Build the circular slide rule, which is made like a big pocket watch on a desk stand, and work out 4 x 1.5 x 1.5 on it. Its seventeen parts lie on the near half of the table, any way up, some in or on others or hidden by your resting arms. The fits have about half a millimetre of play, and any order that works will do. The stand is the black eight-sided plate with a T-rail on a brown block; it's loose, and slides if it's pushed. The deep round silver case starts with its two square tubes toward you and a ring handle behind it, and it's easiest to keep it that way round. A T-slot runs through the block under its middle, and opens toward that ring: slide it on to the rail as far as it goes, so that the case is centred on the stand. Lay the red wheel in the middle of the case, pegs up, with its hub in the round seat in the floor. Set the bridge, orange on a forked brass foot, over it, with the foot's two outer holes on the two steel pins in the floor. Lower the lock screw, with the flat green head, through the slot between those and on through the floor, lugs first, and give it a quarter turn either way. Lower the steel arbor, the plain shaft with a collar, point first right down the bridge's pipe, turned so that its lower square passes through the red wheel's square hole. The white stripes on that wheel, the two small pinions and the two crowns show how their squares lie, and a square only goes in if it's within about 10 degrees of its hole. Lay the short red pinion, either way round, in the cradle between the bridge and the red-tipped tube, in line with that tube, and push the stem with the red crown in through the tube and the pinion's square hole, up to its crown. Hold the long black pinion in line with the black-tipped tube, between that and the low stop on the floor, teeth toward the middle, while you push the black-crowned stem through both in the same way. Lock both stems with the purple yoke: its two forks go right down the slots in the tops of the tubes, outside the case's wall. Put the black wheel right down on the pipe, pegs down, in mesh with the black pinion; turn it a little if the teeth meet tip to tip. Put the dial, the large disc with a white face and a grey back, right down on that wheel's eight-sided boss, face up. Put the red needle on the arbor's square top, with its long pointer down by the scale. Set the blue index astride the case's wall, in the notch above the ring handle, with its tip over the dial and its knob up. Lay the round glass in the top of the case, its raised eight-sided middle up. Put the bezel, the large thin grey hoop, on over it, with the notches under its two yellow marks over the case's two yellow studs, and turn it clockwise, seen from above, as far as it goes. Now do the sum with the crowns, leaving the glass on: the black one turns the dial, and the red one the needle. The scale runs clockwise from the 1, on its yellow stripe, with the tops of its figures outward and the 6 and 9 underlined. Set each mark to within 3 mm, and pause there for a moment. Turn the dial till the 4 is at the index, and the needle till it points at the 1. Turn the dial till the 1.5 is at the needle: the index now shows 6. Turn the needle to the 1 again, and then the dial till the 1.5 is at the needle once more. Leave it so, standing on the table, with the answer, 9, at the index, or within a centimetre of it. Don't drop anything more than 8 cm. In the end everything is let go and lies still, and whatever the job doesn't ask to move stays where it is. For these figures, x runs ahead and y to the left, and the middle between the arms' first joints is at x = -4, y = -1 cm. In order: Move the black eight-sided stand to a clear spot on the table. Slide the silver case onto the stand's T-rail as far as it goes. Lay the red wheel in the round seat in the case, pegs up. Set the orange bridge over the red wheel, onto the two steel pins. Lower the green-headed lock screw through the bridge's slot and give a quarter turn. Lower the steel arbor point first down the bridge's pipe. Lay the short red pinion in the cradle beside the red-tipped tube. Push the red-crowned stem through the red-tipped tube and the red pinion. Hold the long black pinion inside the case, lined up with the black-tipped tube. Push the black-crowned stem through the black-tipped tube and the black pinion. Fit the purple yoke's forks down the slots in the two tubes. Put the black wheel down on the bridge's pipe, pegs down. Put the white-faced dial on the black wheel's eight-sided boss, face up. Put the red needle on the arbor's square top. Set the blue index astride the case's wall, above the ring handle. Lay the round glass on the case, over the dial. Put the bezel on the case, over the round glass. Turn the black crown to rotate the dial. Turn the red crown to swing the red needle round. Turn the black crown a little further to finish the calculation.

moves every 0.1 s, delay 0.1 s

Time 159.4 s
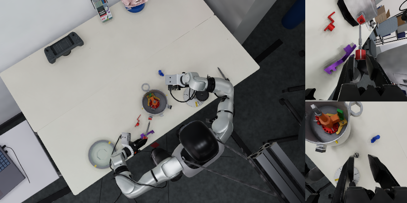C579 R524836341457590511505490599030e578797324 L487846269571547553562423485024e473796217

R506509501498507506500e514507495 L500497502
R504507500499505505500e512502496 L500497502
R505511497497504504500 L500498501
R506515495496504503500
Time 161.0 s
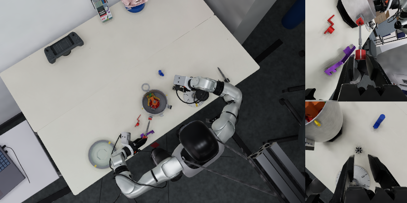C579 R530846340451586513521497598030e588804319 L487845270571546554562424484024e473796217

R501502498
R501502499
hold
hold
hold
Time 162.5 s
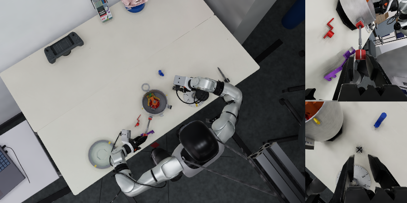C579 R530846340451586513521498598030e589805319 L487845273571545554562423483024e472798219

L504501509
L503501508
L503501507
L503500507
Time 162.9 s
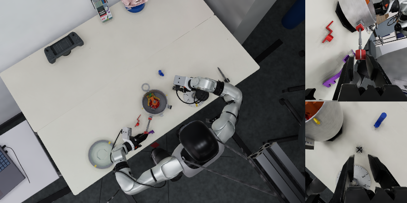C579 R530846340451586513521498598030e589805319 L488845276571545553562423483024e472800220

L503500508
L504500509
L504500509
L503500509
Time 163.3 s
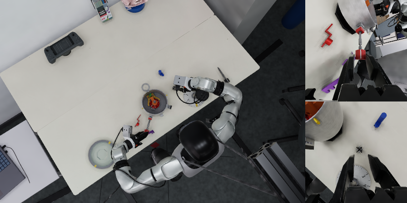C579 R530846340451586513521498598030e589805319 L489845279571546553562423483024e471801222

L502500506
L502500506
L503500507
L503500510
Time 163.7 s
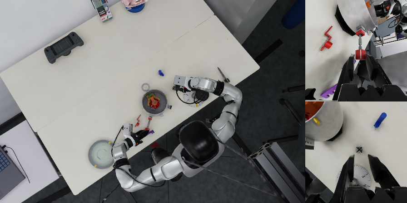C579 R530846340451586513521498598030e589805319 L489845281571546553562423483024e471802223

L504500510
L503500509
L503500507
L503500507
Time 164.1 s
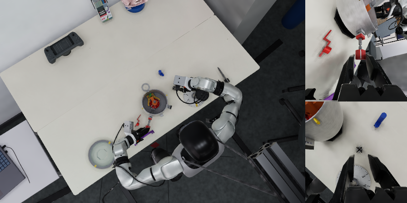C579 R530846340451586513521498598030e589805319 L490845283572545553561423483024e471803225

L503500508
L503500509
L503500506
L502500506
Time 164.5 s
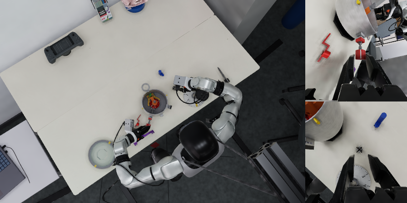C579 R530846340451586513521498598030e589805319 L491845286572545553561423483024e471804227

L503500507
L503500509
L503500509
L503501509
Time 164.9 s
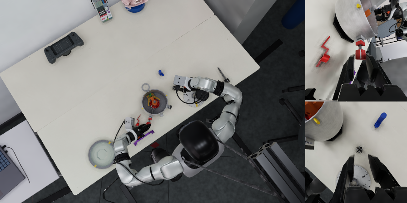C579 R530846340451586513521498598030e589805319 L491845288572545553561423483024e471805229

L503501508
L503500508
L503500508
L503500508
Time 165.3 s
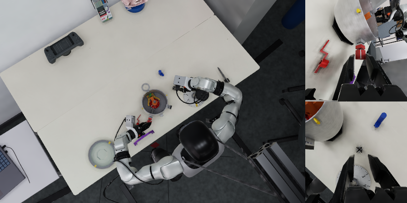C579 R530846340451586513521498598030e589805319 L492845291572545553561423483024e471806230

L502501506
L502501504
L501500503
L501500503
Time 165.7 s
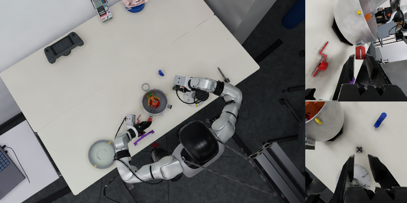C579 R530846340451586513521498598030e589805319 L492845291572545553561422483024e470807231

L501500503
L501500503
L501500503
L501500503
L501500502
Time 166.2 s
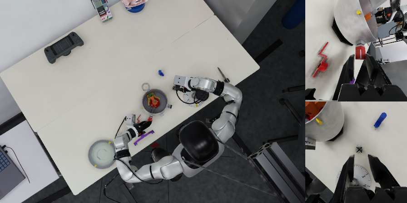C579 R530846340451586513521498598030e589805319 L493845292572545553561422483024e470807232

hold
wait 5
R496507500 L501500501501500501514
R493514501499500500500 L501500501501500501512
R491517502 L501500501501500500508
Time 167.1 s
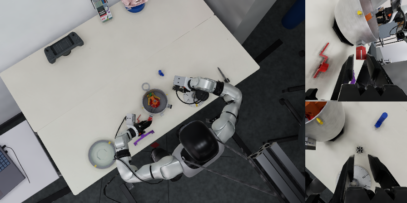C579 R529848340451586512520498598030e588805319 L492846292571546553563424483035e470807232

R495512502 L501498499
R494509502
R494508502
R494508502
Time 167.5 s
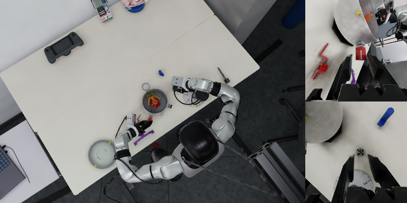C579 R528853340451587512521499598030e586808319 L493845292571545553562423483035e471807232

R494506502
R494506502
R493505502
R494505502
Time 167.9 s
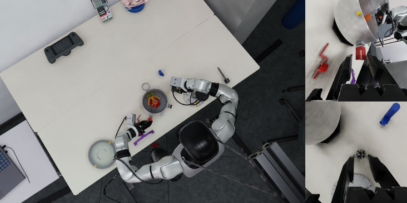C579 R526855340452587512521499598030e585809319 L493845292571545553562423483035e471807232

R495502501500500501477
R497500501500500501477
R497499500500500500488
R498499500500500500494
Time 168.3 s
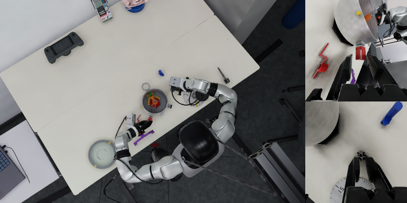C579 R526856341451587512521499598013e584809319 L493845292571545553562423483035e470807232

R498499500500500500494
R498499500500500500494
hold
hold
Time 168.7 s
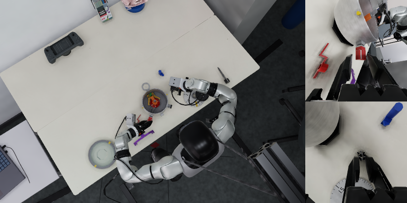C579 R525856341451587512521499598013e584809319 L493845292571545553562423483035e470807232

hold
hold
R500493500 L495497496
R500486500 L489493492
R497474498498501504490 L484486490501502502500
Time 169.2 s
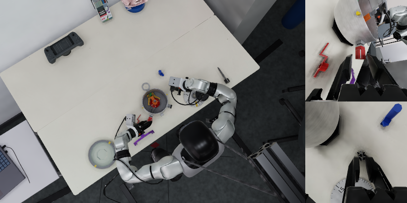C579 R525855341452587512521499598013e583809319 L492844291572545553561423483035e470806231

R493465496497502508490 L483482492502503504500
R488458492494504513490 L489472500505507509507
R484453490493505517490 L495465507508510512507
R482455489491506520490 L501464512510514515500
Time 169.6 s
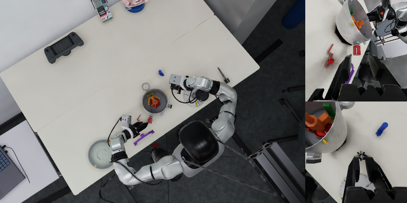C579 R522841339442581510525507597013e583808320 L487834290572548551566430473041e469800231

R482460488490506520490 L501468512510514515500
R483464489490506520490e504503498 L500473512509514515500
R484467489491506520490e506502497 L499475511509513515500
R483470488490506521490 L498478512509513516500
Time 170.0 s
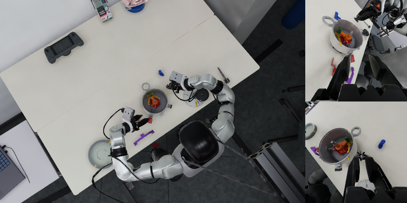C579 R516829336426567508530522593013e583810319 L487822295571553545570447452042e467794236

R480470487490505521490 L499480512509513516500
R480472487490505521490 L498482513509513516500
R482474488490506521490 L498483514510513516500
R482477489490506521490 L497484515510513516500
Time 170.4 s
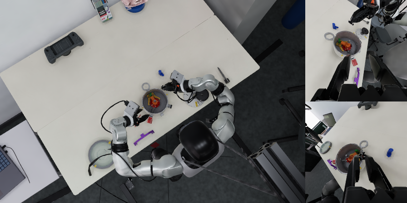C579 R509821332412548506528541587013e583814316 L488814300569561540568467434042e467790241

R483478490491506521490 L497484515510513516500
R483481491492507520490 L496485515510512516500
R484483491492507520490 L496486515511512516500
R484488491492507520490 L496488515511512516500
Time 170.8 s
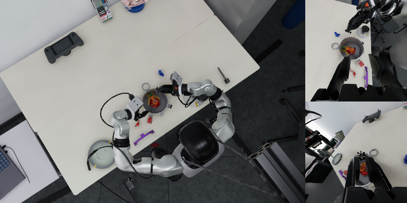C579 R503815328405529508524555580013e580821312 L487809304565566537561485422042e467787246

R484492491492506520490 L497488516511513517500
R485497491493506519490 L496490516511513517500
R485502489493505517490e487522467 L497491516511513517500
R490502492497503511490 L496494516511513517500e504489510
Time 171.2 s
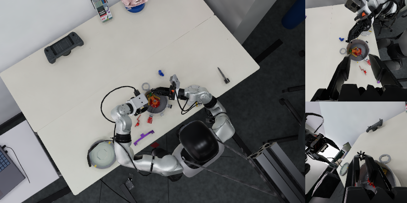C579 R497814326401505516515570570013e576830302 L487804310557573536545508411042e468784251

R495500495500501505490 L496494517512513517500e504488510
R499500496 L497501517511513516500
R499501494 L498505517511513515500
R499501494 L500507515508508511500
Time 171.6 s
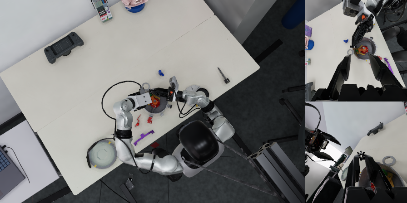C579 R496814326402501518514570570013e575832298 L487804315550578537526526407042e469782254

R499501494 L501507511505504507500
R499500495 L502508508502501504500
R500499496 L502507507502500503500
R500499498 L503506507e501496502
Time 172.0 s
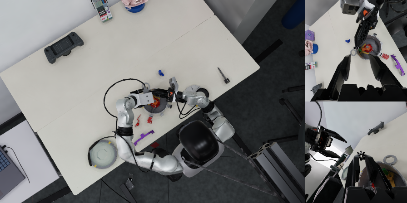C579 R496814324402501517513570570013e575832298 L487806318548579538521531407042e470783256

L503506507e501495502
L504506506501501501500
L503504505
L502501505
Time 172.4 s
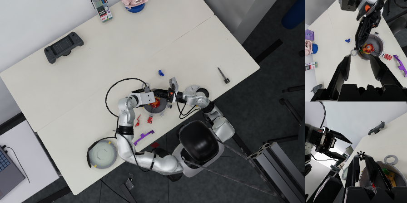C579 R496814324401501517513570570013e575832298 L488809319547580538520532408042e470783256

L501500503
L500499503
L499499503
L499499503
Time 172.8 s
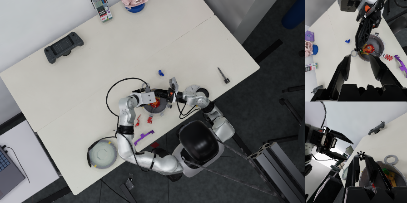C579 R496814324401501517513571570013e575832298 L489809319547580538520533408042e470783257

L499498502
L499498502
L499499501
hold
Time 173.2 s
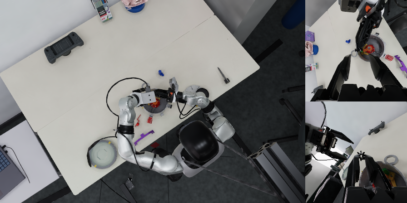C579 R496814324401501517513571570013e575832298 L489809320547580539520533408042e470783257

hold
hold
L504505503500496498500
L506510506500493496500
L507512506499492496500
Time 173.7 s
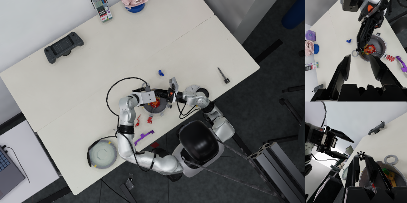C579 R496814324401501517513571570013e575832298 L489810321546579541524534409042e470783257

L507512505499495497500
L507510504499498498500
L506510503
L505508503
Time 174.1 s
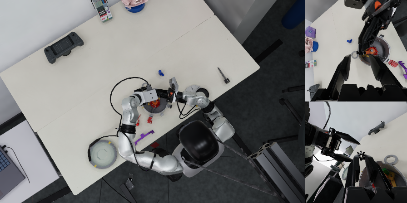C579 R496814324401501517513571570013e575832298 L491813323546578543529533410042e470785258

L505508503
L504509503
L504509502
L502506501500499499474
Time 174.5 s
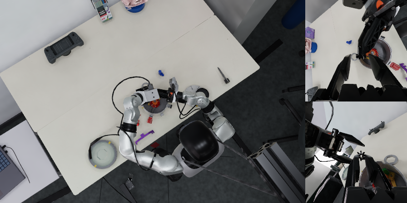C579 R496814324401501517513571570013e575832298 L493815324546578543529532410042e471785259

L501503500500499500474
L500502500499500500486
L500501500500500500491
L500501500500500500491
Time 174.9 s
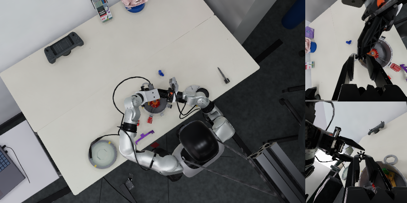C579 R496814324402501517513571570013e575832298 L493816324546578543529532410025e471786259

L501501500500500500491
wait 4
R500500499500499500514
R500499499500500500509
R499500499500500500506
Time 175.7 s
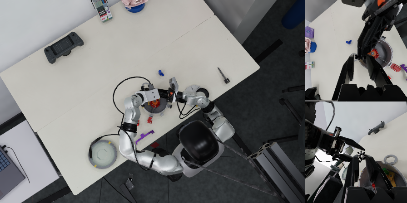C579 R496814324401501516512571570022e575832298 L493816324546578543530532410025e471786259

R500501501
hold
hold
hold
hold
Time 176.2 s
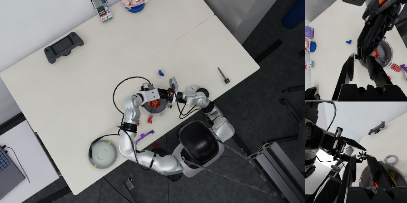C579 R496814324401501517513571570022e575832298 L493817324546578543530532410025e471786259

R507501499
R513501498
R526501497
R534500496500500499500
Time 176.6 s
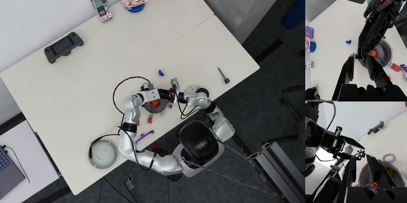C579 R499815324402502517514570570022e578832297 L493817324546578543530532410025e471786259

R539503499501503496518
R539506503503504493518
R538509506503506491511
R539510508503506491500 L503501498499503502490
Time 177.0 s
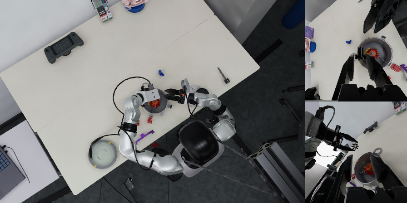C579 R514818325403510522523567570039e590831293 L493817324546578543530532410025e471786259

R539511508503507491500 L505503496498506505490
R540512509504507490500 L507506495497509507490
R526507506503505494500 L505506495497506505490
R527507506503505493500 L505507495497507505490
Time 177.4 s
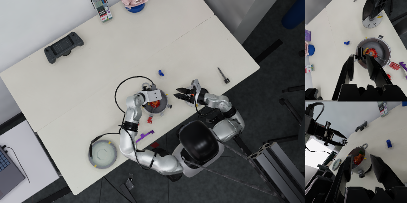C579 R526822327407520530536561570039e600827288 L496817323546581537520531407025e471785260

R532510508503506492500 L506507494496508507490
R541515510504508489500 L508508493496510509490
R528508508503506493500 L504507495497507506490
R529508508503506492500 L504508494496507506490
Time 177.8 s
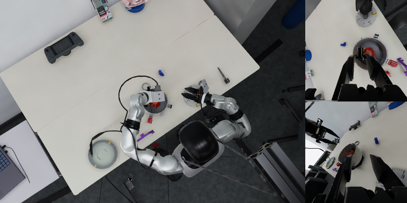C579 R537826329411528537546556569039e605823283 L498819321543585530509529405025e472785262

R533511508503506490500 L506507494496508507490
R542516510504507488500 L507509493495510509490
R529509509503505492500 L504507495497507506490
R531509510503506492500 L505507495497507506490
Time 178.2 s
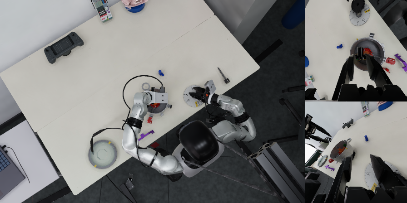C579 R547830331417535543555548568039e609820278 L501821319539590522496525403025e474784264

R536512510503507490500 L505507494496508507490
R544516511504509488500 L507508493495510509490
R531510510503507492500 L504507495497507507490
R532509510503507491500 L503507495497506506490
